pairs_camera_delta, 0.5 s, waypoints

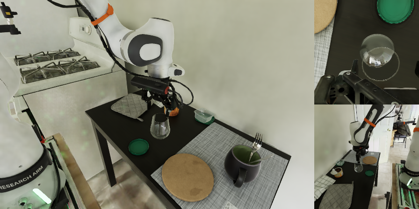R 4 36 649, -2 85 52, -85 -29 44, 88. Camera 518, 1 -85 -53

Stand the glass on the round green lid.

position x=+10 y=-7 z=+5 rotation rx=+0.7 ry=-0.1 rz=-0.6
